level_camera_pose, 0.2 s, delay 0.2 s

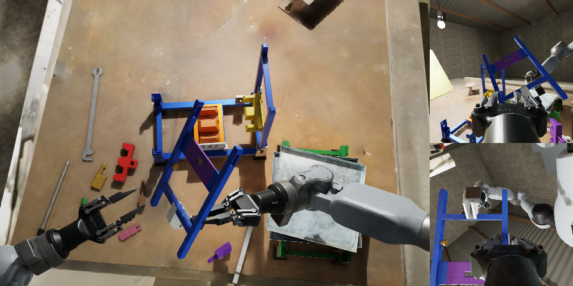R -20 839 123, -87 -40 -30, 46 -42 -78, 14. L -171 880 170, 86 4 52, 51 6 -86, 38. Camera 1149, 0 95 32, 100 0 0
R495710281413460470546458422014 L457720293586504552551506414038

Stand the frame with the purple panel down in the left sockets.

R495709280414460470547458422000 L461724287579480557552474419039
